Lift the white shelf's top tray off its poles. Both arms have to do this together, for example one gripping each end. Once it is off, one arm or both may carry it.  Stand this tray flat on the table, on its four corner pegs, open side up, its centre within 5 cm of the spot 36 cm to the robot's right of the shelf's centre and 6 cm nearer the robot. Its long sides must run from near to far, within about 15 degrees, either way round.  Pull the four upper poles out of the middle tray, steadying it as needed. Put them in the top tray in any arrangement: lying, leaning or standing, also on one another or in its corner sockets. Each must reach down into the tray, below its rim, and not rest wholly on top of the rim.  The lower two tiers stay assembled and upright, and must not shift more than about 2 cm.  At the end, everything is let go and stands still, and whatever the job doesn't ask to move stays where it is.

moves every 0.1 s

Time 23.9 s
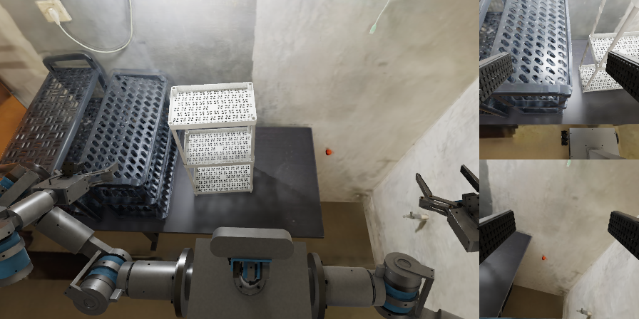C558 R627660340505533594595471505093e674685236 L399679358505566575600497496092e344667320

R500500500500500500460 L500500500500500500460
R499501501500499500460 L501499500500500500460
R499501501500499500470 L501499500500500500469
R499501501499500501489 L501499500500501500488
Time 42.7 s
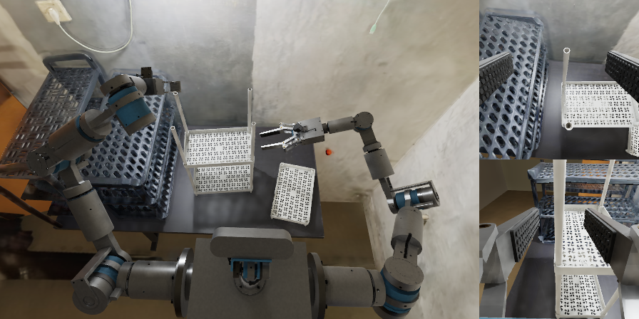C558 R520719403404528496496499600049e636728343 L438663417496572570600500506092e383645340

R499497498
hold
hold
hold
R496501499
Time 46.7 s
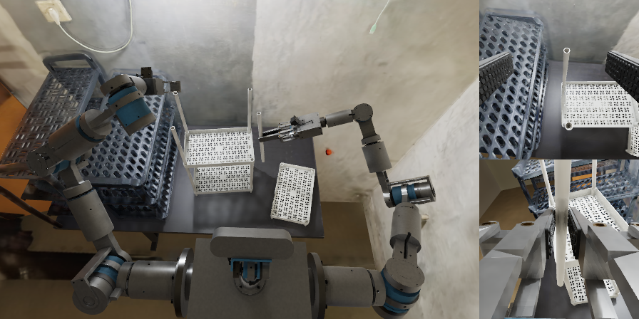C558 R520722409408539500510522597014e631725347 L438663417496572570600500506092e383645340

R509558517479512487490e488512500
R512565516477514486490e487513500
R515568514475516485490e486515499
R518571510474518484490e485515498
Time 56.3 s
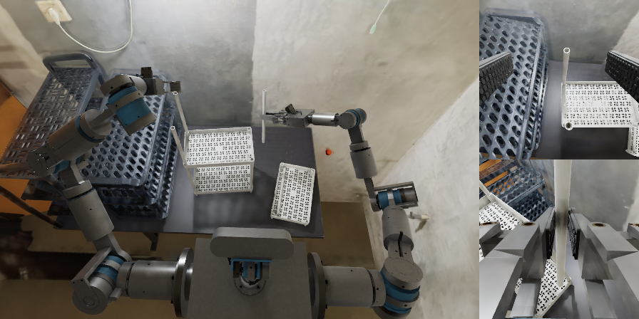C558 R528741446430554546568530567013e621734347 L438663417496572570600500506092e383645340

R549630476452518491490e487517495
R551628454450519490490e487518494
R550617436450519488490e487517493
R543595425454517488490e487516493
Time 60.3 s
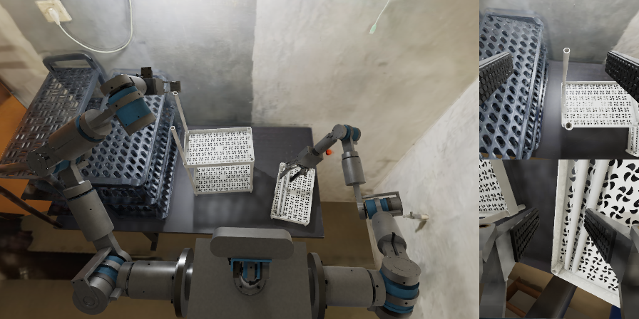C558 R551800410450587494587549493050e614743343 L438663417496572570600500506092e383645340

R451413553539483516500e514491503
R443391541543479517500e514487505
R441382520543478517500e515487504
R447390498538480515500e514489503
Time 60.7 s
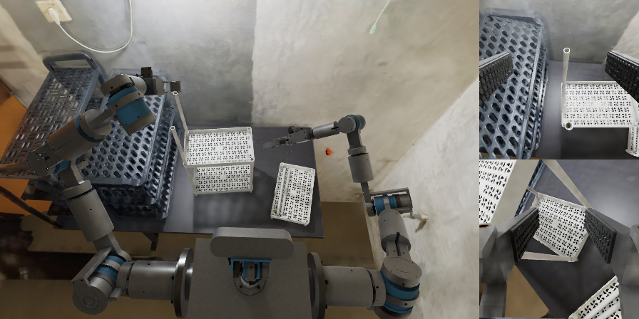C558 R528753425429565526567552553050e620739345 L438663417496572570600500506092e383645340

R458412485530484511500e511491502
R475447485518490507500e506494501
R492481494506496502500e502498501
R499497499
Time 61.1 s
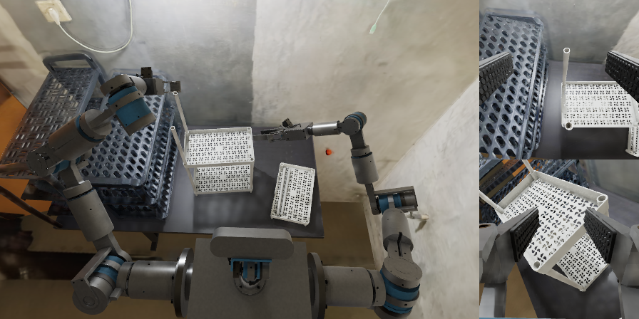C558 R518734421421553530555542572050e623737345 L438663417496572570600500506092e383645340

hold
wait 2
R485504498503499500500e493505499
R446512491510495501500e472516497
R402515476519490502500e449527492
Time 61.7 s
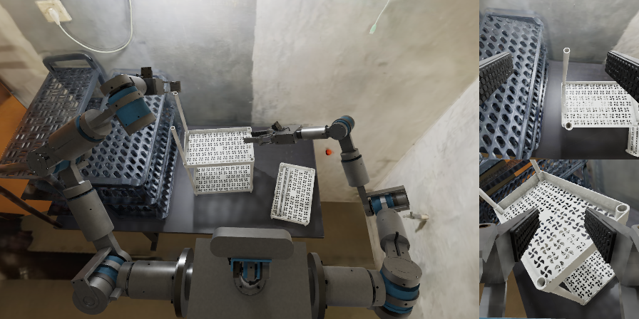C558 R502737419419549532551533579050e614741344 L438663417496572570600500506092e383645340

R375503456526487504500e434530486
R375482441528486508500e432526481
R397467439525488509500e442519479
R436471456517493507500e463510485
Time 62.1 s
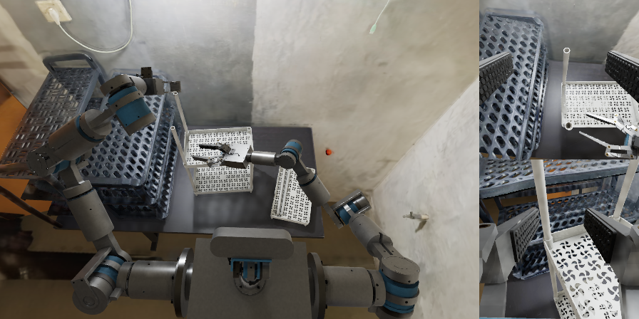C558 R455729398410530532534502594050e590750339 L438663417496572570600500506092e383645340

R476487483507498503500e486504493
R496498497
hold
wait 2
R495499502499500501500
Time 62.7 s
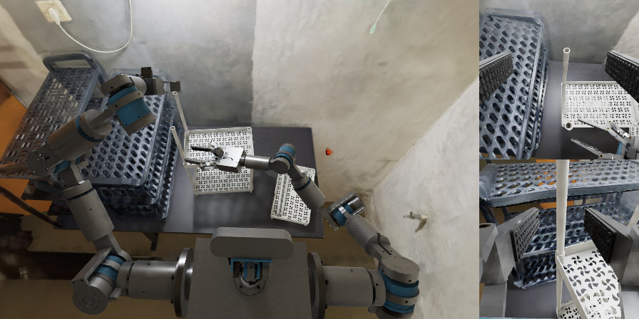C558 R451727396409528532533499594050e586751337 L438663417496572570600500506092e383645340

R490499503
R489499503500500500481
R488499503500500500481
R488499503500500500488e498492506
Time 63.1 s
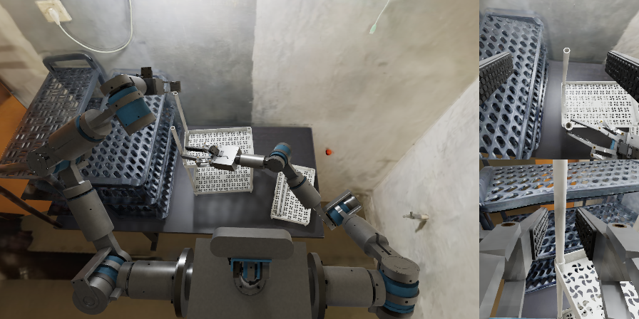C558 R446727398409527532533501594030e583750338 L438663417496572570600500506092e383645340

R489500503e500491507
R494500502
R496500501
R496499501
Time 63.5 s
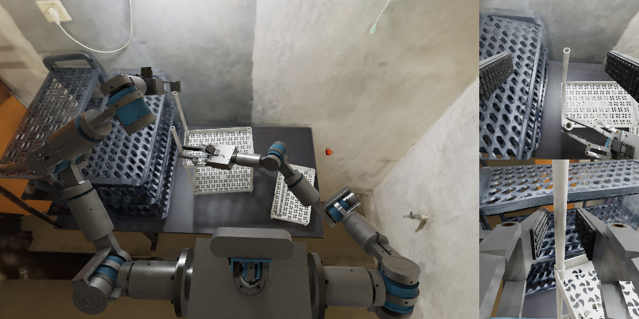C558 R444727399409527532533500594030e582747339 L438663417496572570600500506092e383645340

R498500500500500500470
R499500500500500500470e505497504
R499500500500500500483e505497504
R500500500500500500487
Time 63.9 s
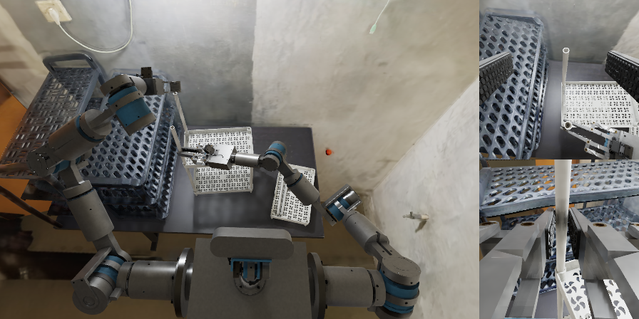C558 R443727399409527532533500594014e583746340 L438663417496572570600500506092e383645340

R500500500500500500487
R500500500500500500487
R500494500
R500488500
R500486500
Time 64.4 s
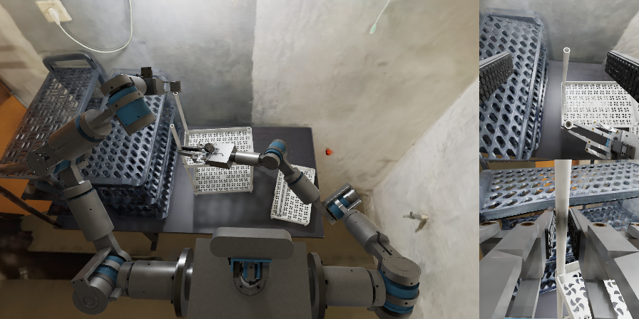C558 R443725399409527532533500594014e582745341 L438663417496572570600500506092e383645340

R500486500
R500486500e505487510
R500486500e506486511
R500492500
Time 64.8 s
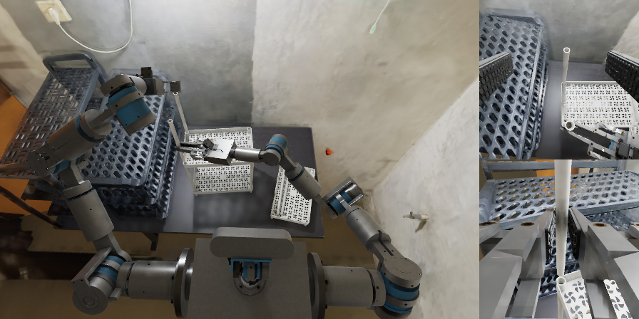C558 R443718399409527532533500594014e583740344 L438663417496572570600500506092e383645340

hold
hold
hold
R511499503502500498490e510494506
R541495511505501490490e532477519
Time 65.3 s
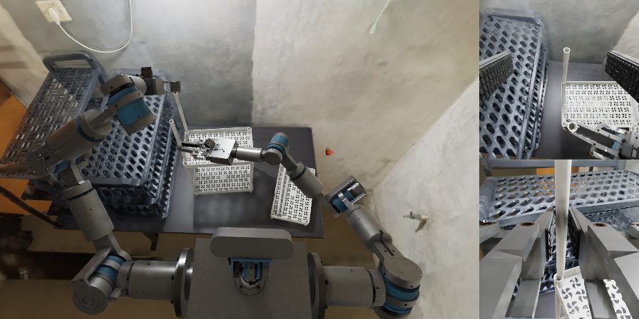C558 R447718399410530532533497594014e588736347 L438663417496572570600500506092e383645340

R578488519508503482490e556453529
R606480523511507477490e573435528
R618475523512511476490e576427517
R608479517510512479490e566436504
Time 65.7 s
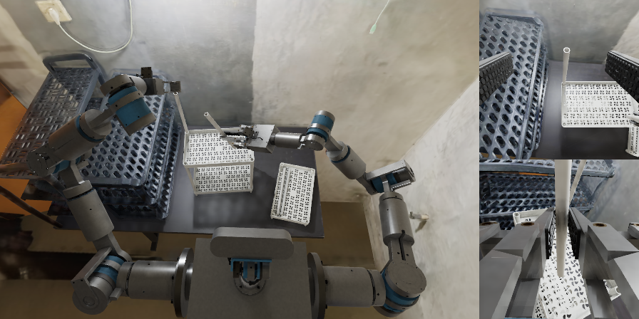C558 R491710405428552547539474588014e614713355 L438663417496572570600500506092e383645340

R572484511507509487490e542458497
R528493503503503495490e516484498
R505498501
hold
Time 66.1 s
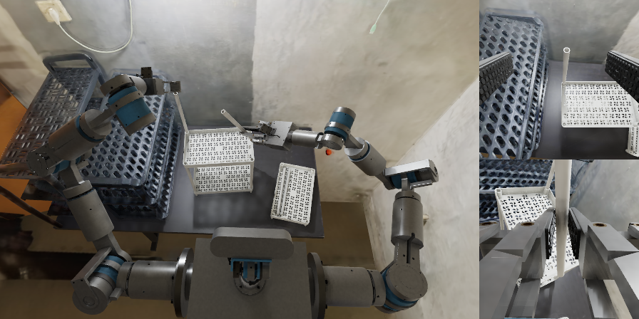C558 R504706406435555553541467585014e624704354 L438663417496572570600500506092e383645340

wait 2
R504508504496502500490e501502500
R515531514486508501490e502510499
R529562524474516501490e504519497
R542590525464523500490e506526495
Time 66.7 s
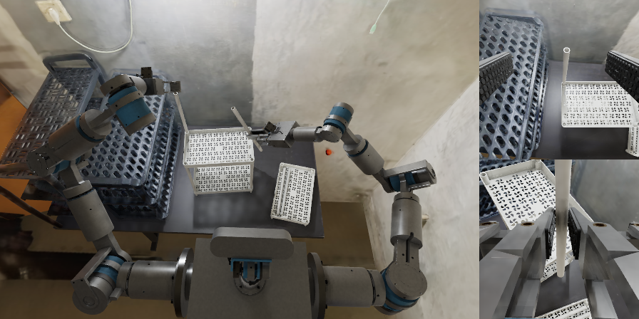C558 R510720412441565548552486584014e625707353 L438663417496572570600500506092e383645340

R553610517457529500490e507531492
R562622504453533499490e509535489
R567625486452534496490e509536487
R566619469454533495490e508534486
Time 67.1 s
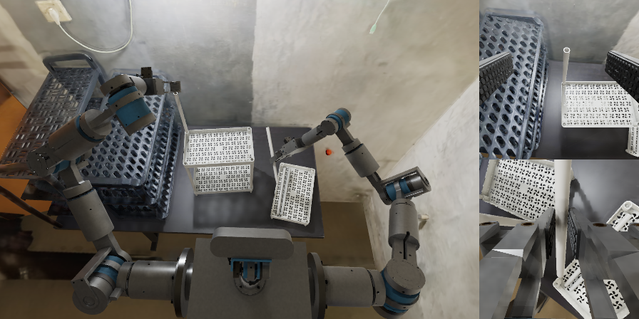C558 R540777411458590513588536532014e628723348 L438663417496572570600500506092e383645340

R561604457458531494490e509531485
R552584454464527493490e507525486
R539560459473520494490e505519489
R523533474485512496490e504512493
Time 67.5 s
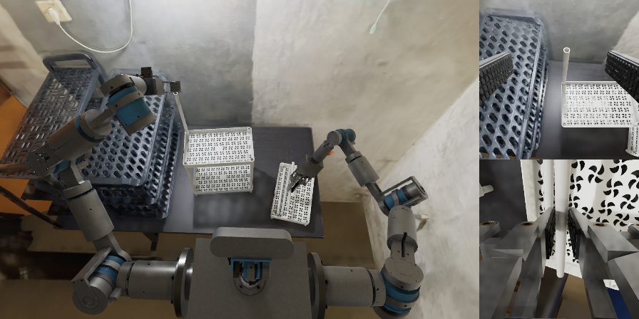C558 R559810393464592482593533481014e631733343 L438663417496572570600500506092e383645340

R508512490495504498490e502505497
R501502498
hold
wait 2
R500504500
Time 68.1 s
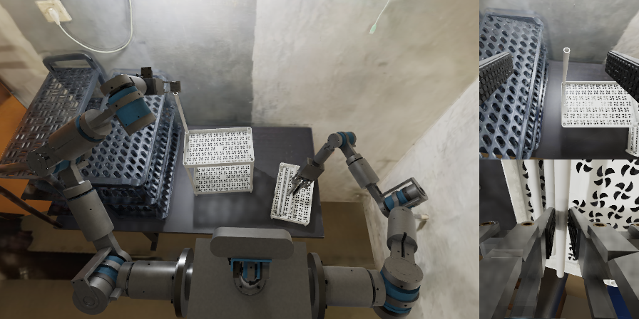C558 R560812391464591481592531478014e631734342 L438663417496572570600500506092e383645340

R500510501
R499511501
R500511500
R500507500
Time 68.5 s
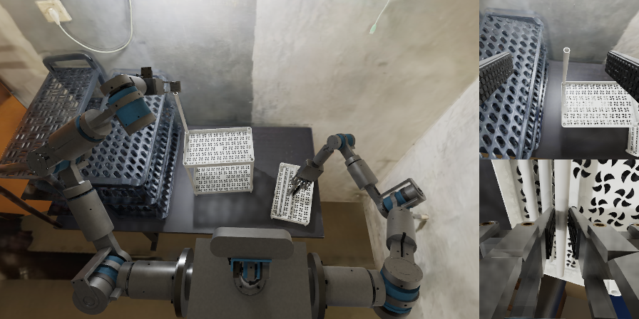C558 R561816392464591481592531478014e630735342 L438663417496572570600500506092e383645340

R500504500
R500504500
R500503500500501501514
R500501500500501501511
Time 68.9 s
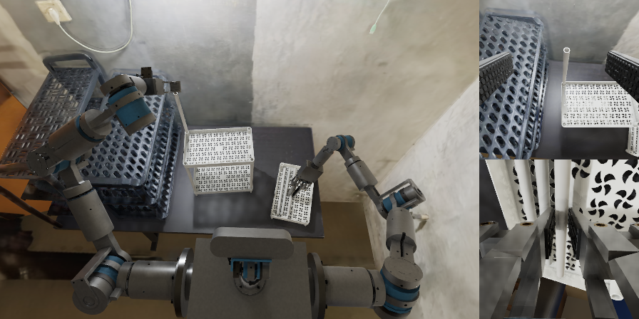C558 R560818392464591481592532478019e630736341 L438663417496572570600500506092e383645340

R500500499500500500509
hold
hold
hold
R500494500
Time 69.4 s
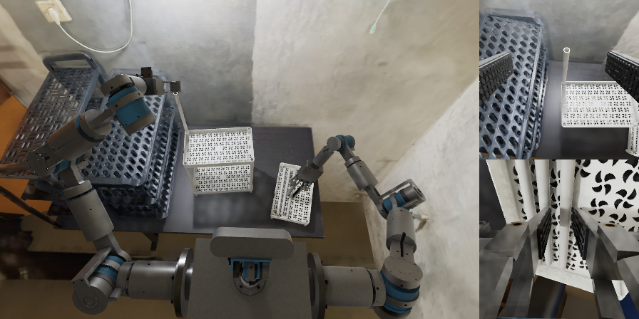C558 R560817391464591481592532478023e630736341 L438663417496572570600500506092e383645340

R500488500
R500487501
R500487501
R500486500500500500528
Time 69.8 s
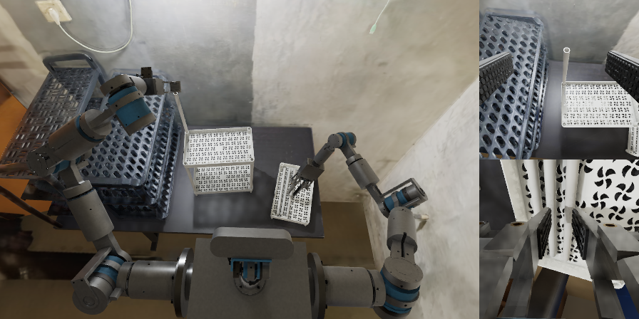C558 R560812391464591481592532478028e631734342 L438663417496572570600500506092e383645340

R500486500500500500528
R500492500500500500518
hold
hold
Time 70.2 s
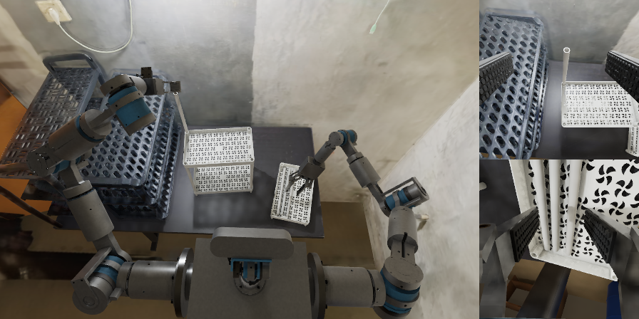C558 R560809391464591481592532478050e631733342 L438663417496572570600500506092e383645340

hold
R493488513506496501500e499493504
R475456544523485504500e498477511
R452415571542473506500e498458517
R435381573552466505500e497445519
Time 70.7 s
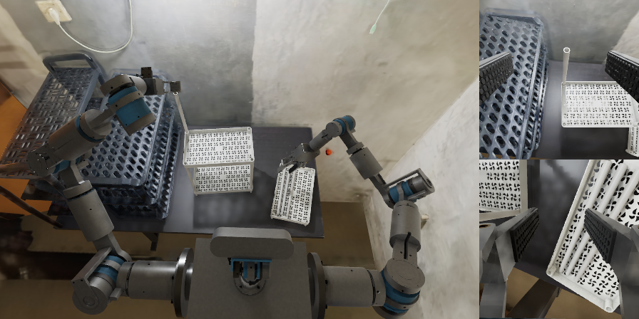C558 R550790409462592504592537511050e632724347 L438663417496572570600500506092e383645340

R429368554553464502500e496441516
R436380529546468500500e497448510
R460424509528480500500e499467504
R485470501511493500500e500487501
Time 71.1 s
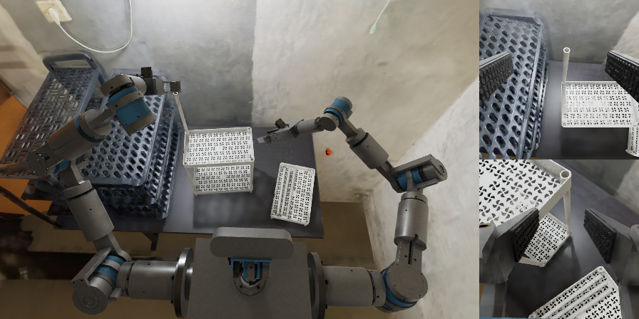C558 R525742425452577542573509568050e630703351 L438663417496572570600500506092e383645340

R497495500
hold
hold
hold
R487499503501498502500e493505502
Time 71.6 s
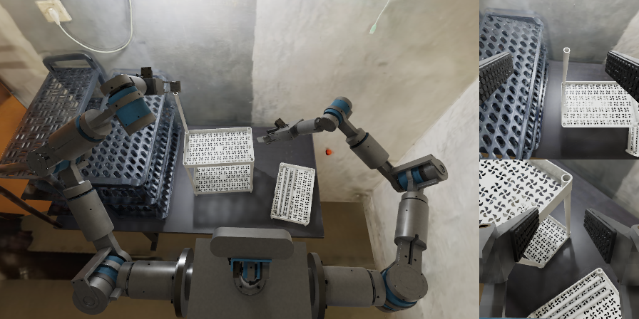C558 R524741425451576543573508568050e628704352 L438663417496572570600500506092e383645340

R452495510506493507500e475518506
R413489514512489512500e453533508
R387482513516487517500e435545505
R380477507517488519500e425550496
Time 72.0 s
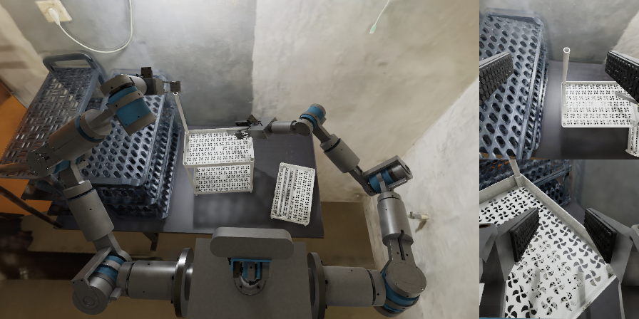C558 R486735433431555547559504581050e609717354 L438663417496572570600500506092e383645340

R387475501516492519500e423548486
R405475498514495518500e429541479
R431480496510498514500e444530477
R460489495505500508500e466517484
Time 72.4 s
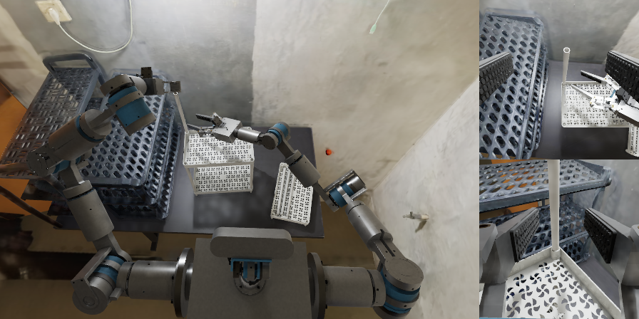C558 R452726435419531551553500585050e583732348 L438663417496572570600500506092e383645340

R485496497502500503500e488506494
R498499500
R500500500
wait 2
R496501503
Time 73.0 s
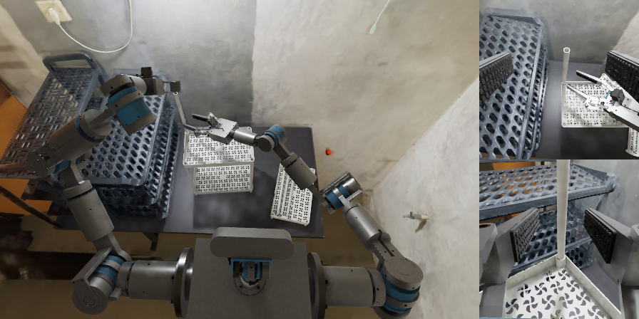C558 R448725435419528551553500585050e579733347 L438663417496572570600500506092e383645340

R492502506
R490500506500500500481
R490499505500500500481
R490500506499500500488e496486504
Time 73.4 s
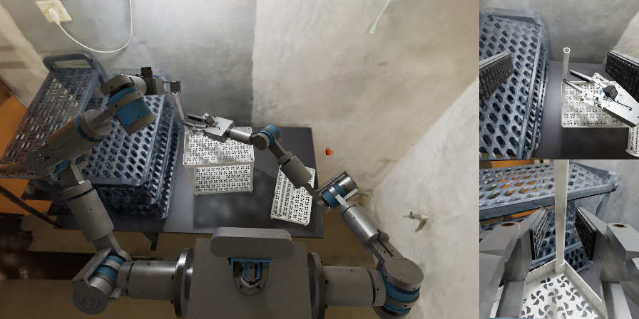C558 R444726437419528551553500585030e575731347 L438663417496572570600500506092e383645340

R490499505e497485505
R494498503
R496499501
R496500502
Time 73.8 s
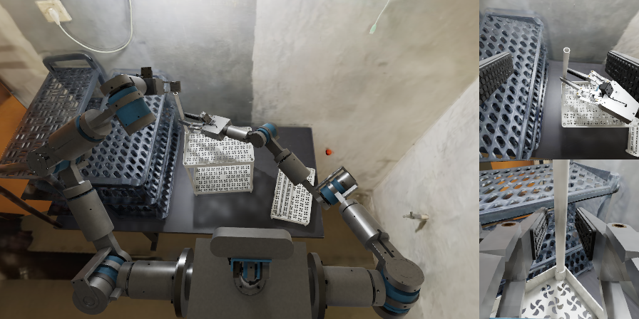C558 R442726439419528551553501585030e574727348 L438663417496572570600500506092e383645340

R497500501501499500470
R499499500500500500470e503496503
R500499500500500500482e504496503
R500500500501500500487
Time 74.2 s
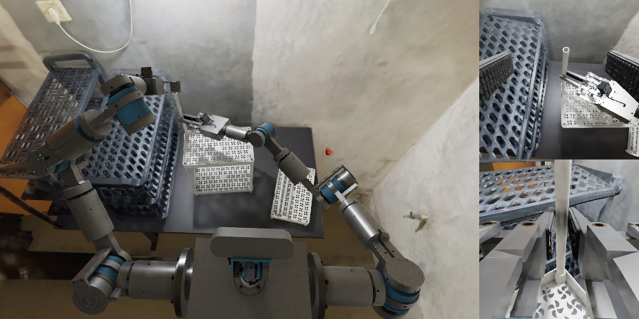C558 R441725439418528551553500585013e574726349 L438663417496572570600500506092e383645340

R500500501500500500488
R500500500500500500487
R500495500
R500489500
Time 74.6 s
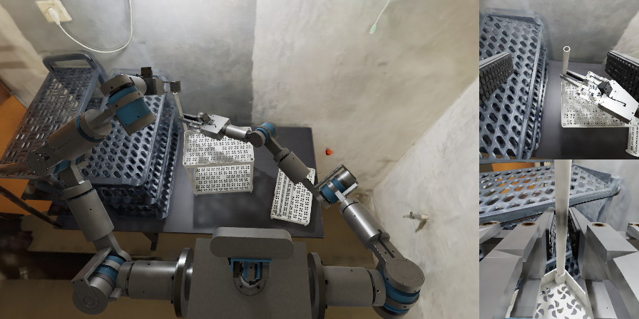C558 R441724439419528551553500585013e574725349 L438663417496572570600500506092e383645340

R500486500
R500486500
R500486500e504486506
R500486500e504484506
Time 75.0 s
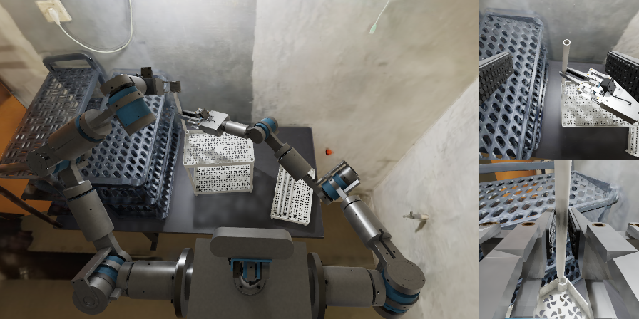C558 R441718439418527551553500585013e575721350 L438663417496572570600500506092e383645340

R500490500
R500498500
hold
hold
R510496500501499497490e509493505
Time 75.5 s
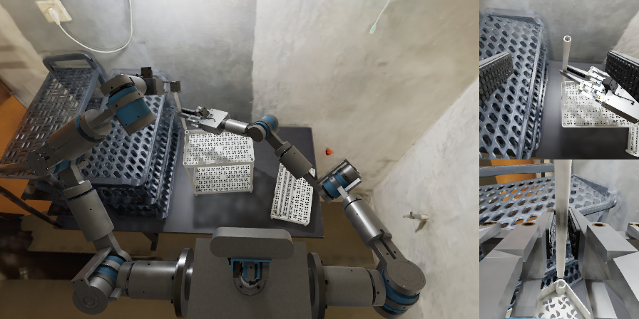C558 R441716439418527551553500585013e575719351 L438663417496572570600500506092e383645340

R536490497505497489490e534474516
R570489495507497478490e562452522
R602498492507499470490e578434516
R624506492504503468490e584429504
